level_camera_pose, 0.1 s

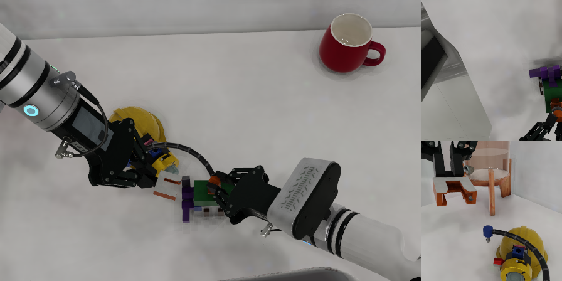R 13 660 242, -71 51 49, 57 1 82, 15. L -82 538 207, 57 78 -25, 24 13 96, 9. Camera 775, 0 90 43, 100 0 0
R503665310429551549557501582015 L479635302557578475524513596009

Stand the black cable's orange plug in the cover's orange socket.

R503666310429551549557501582000 L479635302557578475524513596000
